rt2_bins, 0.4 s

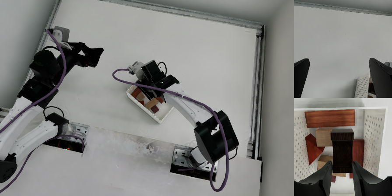R 248 -38 88, 22 40 -89, 87 -49 -1, 29. L 308 199 300, 94 -30 -16, -23 -91 36, 86. Camera -31 -84 998, 26 5 -96, 21 -98 0

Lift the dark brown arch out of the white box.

0 131 130 177 128 127 124 214 128 128 128 128 128 128 0
